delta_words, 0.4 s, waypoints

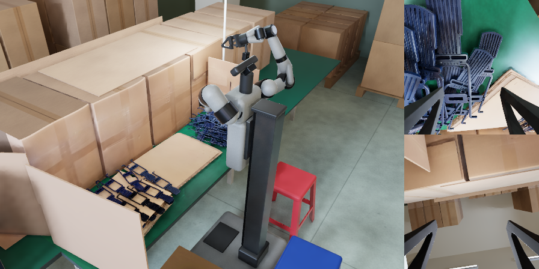R 141 689 1872, -75 46 48, -61 -18 -78, 89. L 166 1196 1780, -24 93 -26, -1 -27 -96, 73. Camera 1277, 0 56 83, 100 0 0

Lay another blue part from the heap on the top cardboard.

R right 0 tipaway 0 L left 2 down 10 near 2 tipaway 0 close 43
